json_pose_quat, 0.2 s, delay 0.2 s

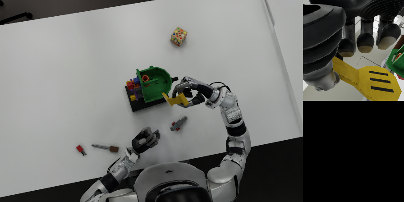R 261 -59 304, -43 90 -11, -79 -43 -44, 21, tips -8 -81 132, -9 -116 132, 2 -77 89, 16 -82 84, 33 -86 75. L 178 48 193, -3 -16 99, 69 -72 -10, 12, tips -3 83 131, -6 108 130, 3 80 84, 18 83 80, 32 84 73. Camera 136 38 864, 24 -4 -97, -17 -99 0
{"right": {"position": [0.261, -0.059, 0.304], "rotation": [0.477, -0.704, 0.243, 0.467], "gripper": 0.021, "thumb": [-0.008, -0.081, 0.132], "index": [-0.009, -0.116, 0.132], "middle": [0.002, -0.077, 0.089], "ring": [0.016, -0.082, 0.084], "little": [0.033, -0.086, 0.075]}, "left": {"position": [0.178, 0.048, 0.193], "rotation": [0.368, 0.043, 0.069, -0.926], "gripper": 0.012, "thumb": [-0.003, 0.083, 0.131], "index": [-0.006, 0.108, 0.130], "middle": [0.003, 0.080, 0.084], "ring": [0.018, 0.083, 0.080], "little": [0.032, 0.084, 0.073]}}

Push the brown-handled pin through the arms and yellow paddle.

{"right": {"position": [0.309, -0.073, 0.289], "rotation": [0.424, -0.691, 0.394, 0.434], "gripper": 0.005}, "left": {"gripper": 0.016, "thumb": [-0.003, 0.083, 0.130], "index": [-0.006, 0.107, 0.130]}}
